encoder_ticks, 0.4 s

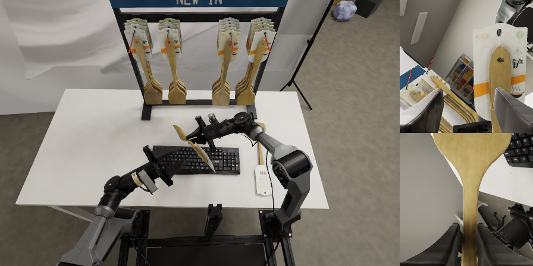R joints 17 107 -75 76 63 15, 287 60 236, -11 91 -41, -49 -41 -77, 15. L joints -10 43 -17 63 -67 -6, 150 95 365, 39 -88 25, -47 -43 -77, 50. Camera -146 24 1016, 51 0 -86, 0 -100 0
2245,3263,1193,2907,2765,2218,15,1940,2539,1849,2763,1286,1978,50

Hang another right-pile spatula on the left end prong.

2265,3286,1154,2942,2777,2236,0,1909,2560,1848,2778,1281,1995,50
